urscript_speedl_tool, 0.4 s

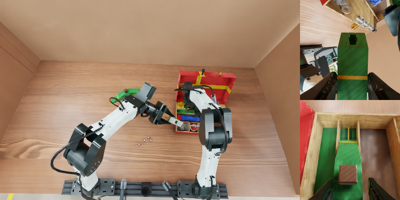R 330 809 334, 74 66 -7, -8 -2 -100, 37. L 94 691 244, 83 50 -23, 47 -42 78, 27. Camera 862, 0 89 45, 100 1 0

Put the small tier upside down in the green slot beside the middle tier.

speedl(in_tool([0.066, 0.036, -0.078, 0.33, -0.19, -0.50]), a=5) # right
rq_move(145) # right
speedl(in_tool([0.000, 0.000, 0.000, 0.00, 0.00, 0.00]), a=5) # left
rq_move(255) # left
